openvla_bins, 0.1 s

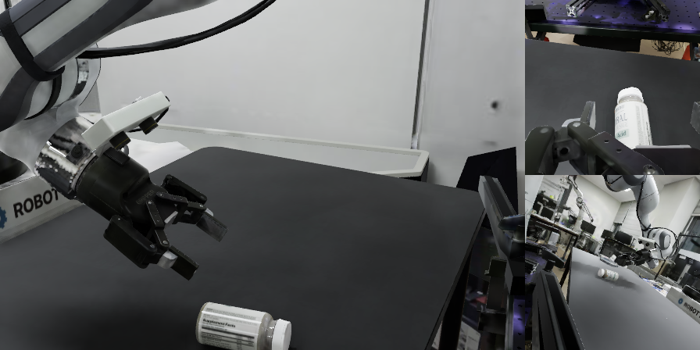R -59 91 644, 83 56 -6, -29 34 -89, 88. Camera 435, 0 -94 -35

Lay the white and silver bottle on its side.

128 128 128 128 128 128 255
